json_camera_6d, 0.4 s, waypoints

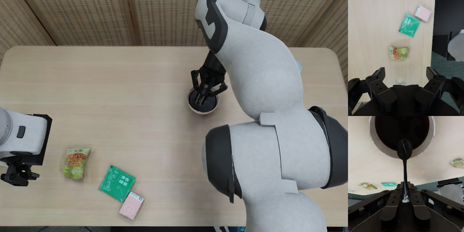R 86 -55 825, -37 85 37, 87 46 -18, 7. L -318 94 593, -3 37 93, -3 93 -37, 85. Camera 888, 0 -36 -93
{"right": {"position": [0.086, -0.055, 0.825], "rotation": [0.323, -0.260, 0.910, 0.872, 0.456, -0.180], "gripper": 0.007}, "left": {"position": [-0.318, 0.094, 0.593], "rotation": [0.999, 0.036, 0.014, -0.029, 0.927, -0.373], "gripper": 0.085}}

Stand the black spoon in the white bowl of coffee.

{"right": {"position": [0.084, -0.044, 0.861], "rotation": [0.323, -0.273, 0.906, 0.872, 0.458, -0.173], "gripper": 0.000}, "left": {"position": [-0.318, 0.094, 0.593], "rotation": [0.999, 0.036, 0.014, -0.029, 0.927, -0.374], "gripper": 0.085}}
